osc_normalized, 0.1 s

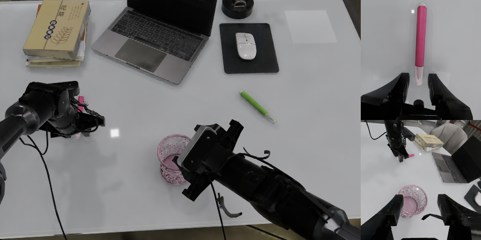R 299 -78 171, 69 50 -52, 70 -63 33, 57. L 437 188 19, 22 -1 -97, 0 -100 1, 30. Camera -5 -23 773, 52 -6 -85, -8 -100 1

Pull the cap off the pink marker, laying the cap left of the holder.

[0.038, 0.020, 0.006, -0.073, -0.105, 0.082, -0.24, 0.000, 0.000, 0.000, 0.000, 0.000, 0.000, 0.34]
